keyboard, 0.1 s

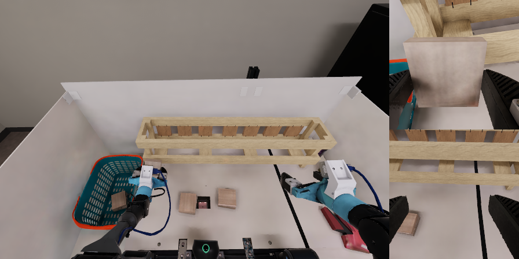R 346 514 254, -5 61 79, 100 1 5, 95. L -217 732 404, -3 43 90, 99 15 -4, 77. Camera 1009, -1 74 67, 100 2 0

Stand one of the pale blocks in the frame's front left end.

L> d7 r3 w1 i2 e1 l2 x41
